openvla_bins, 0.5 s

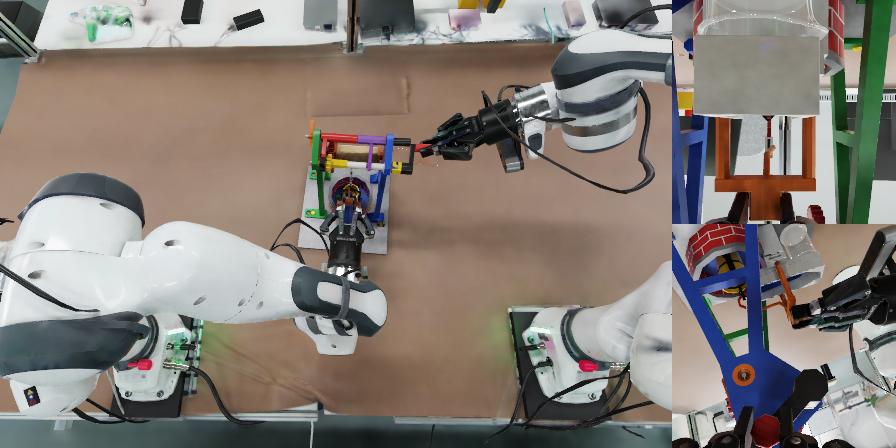R 195 -163 716, -86 25 44, -9 78 -62, 18. L 32 -51 827, 9 -90 43, -100 -7 6, 20. Camera 930, -3 -33 -94

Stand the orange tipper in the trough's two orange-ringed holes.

128 128 128 128 128 128 0 128 129 133 128 128 128 1
